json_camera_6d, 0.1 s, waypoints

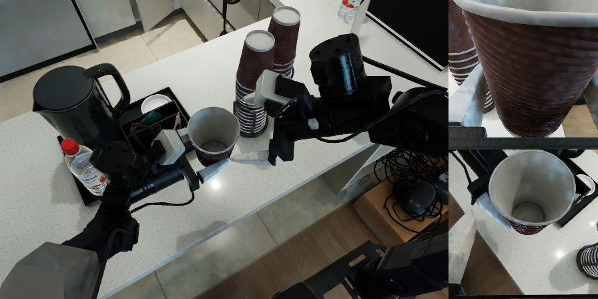R 31 -35 491, -84 10 53, 14 -90 40, 98. L -23 -8 562, 87 -43 25, 50 79 -37, 74. Camera 736, 0 -50 -87
{"right": {"position": [0.031, -0.035, 0.491], "rotation": [-0.519, -0.416, -0.747, 0.144, -0.904, 0.404], "gripper": 0.098}, "left": {"position": [-0.023, -0.008, 0.562], "rotation": [0.037, -0.445, -0.895, 0.496, 0.786, -0.369], "gripper": 0.074}}

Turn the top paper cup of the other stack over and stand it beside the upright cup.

{"right": {"position": [0.029, -0.032, 0.497], "rotation": [-0.523, -0.415, -0.744, 0.142, -0.903, 0.404], "gripper": 0.098}, "left": {"position": [-0.023, -0.008, 0.562], "rotation": [0.042, -0.438, -0.898, 0.497, 0.789, -0.361], "gripper": 0.072}}
